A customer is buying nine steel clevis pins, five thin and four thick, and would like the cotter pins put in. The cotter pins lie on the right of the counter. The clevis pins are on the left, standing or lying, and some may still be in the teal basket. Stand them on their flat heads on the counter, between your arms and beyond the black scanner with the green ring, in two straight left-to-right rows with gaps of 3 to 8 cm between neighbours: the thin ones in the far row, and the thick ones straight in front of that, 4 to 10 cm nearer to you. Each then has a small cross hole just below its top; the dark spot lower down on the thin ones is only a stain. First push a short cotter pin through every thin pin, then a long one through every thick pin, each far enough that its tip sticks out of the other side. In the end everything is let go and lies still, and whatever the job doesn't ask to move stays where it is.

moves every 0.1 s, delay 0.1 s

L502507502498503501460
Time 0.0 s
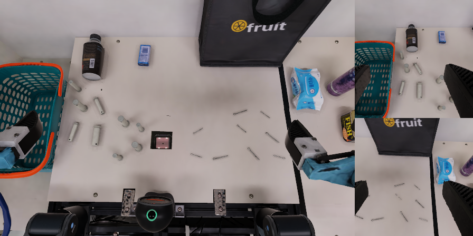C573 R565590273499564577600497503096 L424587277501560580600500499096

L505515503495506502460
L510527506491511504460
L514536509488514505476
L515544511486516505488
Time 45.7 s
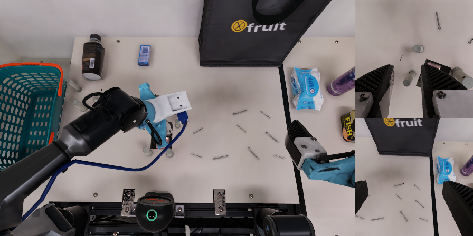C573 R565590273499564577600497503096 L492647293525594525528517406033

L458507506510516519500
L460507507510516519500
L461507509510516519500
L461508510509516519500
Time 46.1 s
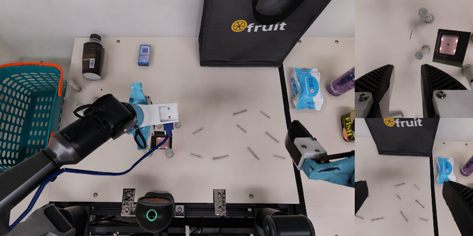C573 R565590273499564577600497503096 L480648295513594532506531405033

L463508510509517519500
L464507510508517519500
L465507510508517519500
L466507511507517519500
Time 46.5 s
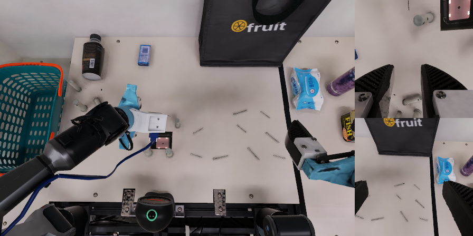C573 R565590273499564577600497503096 L469650297501592539481538409033

L466507510506517519500
L467507510506517520500
L467507509505517520500
L468507509504517520500
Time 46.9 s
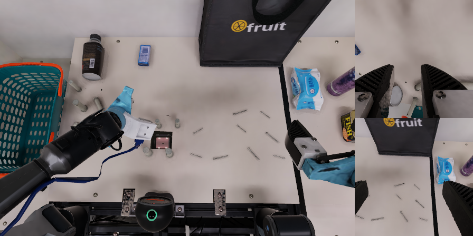C573 R565590273499564577600497503096 L459653300491589545457538418033

L468506508503517520500
L469506507502517521500
L469506507502517521500
L471506507501516521500
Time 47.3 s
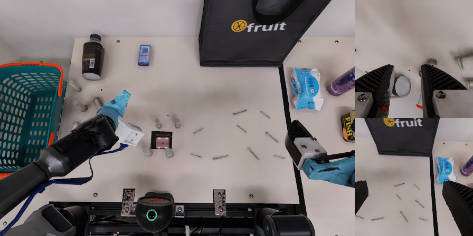C573 R565590273499564577600497503096 L450654302482585550436529429033

L473505506501515519500
L480504504500511514500
L482504503500510512500
L484503503499508511500
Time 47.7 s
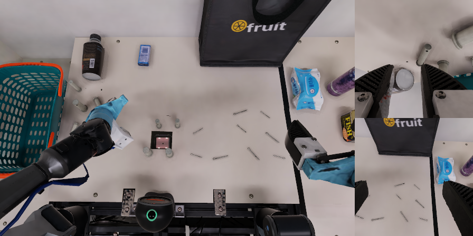C573 R565590273499564577600497503096 L443656304476580554422518440033

L484503502499508511500
L488503502499505508500
L488504501499505508500
L487504501499505508500
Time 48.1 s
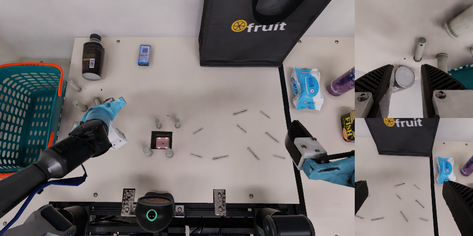C573 R565590273499564577600497503096 L440656304474579556417511445033

L487504500499506509500
L488504500499505508500
L488504500499505508500
L491503500499503506500
